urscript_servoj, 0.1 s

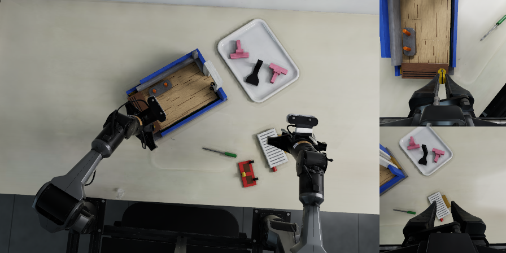R joints -5 74 -48 2 46 -4, 285 -319 164, 42 0 -91, -3 -100 -1, 35. L joints -27 97 -59 -13 45 36, 294 115 98, 15 -22 -96, -82 -57 0, 14. Camera 127 -26 1315, 14 1 -99, 7 -100 0
servoj([-0.0832, 1.2835, -0.8330, 0.0407, 0.8111, -0.0699]) # right
rq_move(166) # right
servoj([-0.4680, 1.7013, -1.0374, -0.2217, 0.7936, 0.6288]) # left
rq_move(218) # left

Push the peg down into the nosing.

servoj([-0.0821, 1.2900, -0.8144, 0.0341, 0.8090, -0.0852]) # right
rq_move(165) # right
servoj([-0.4686, 1.7157, -1.0221, -0.2278, 0.7668, 0.6382]) # left
rq_move(255) # left
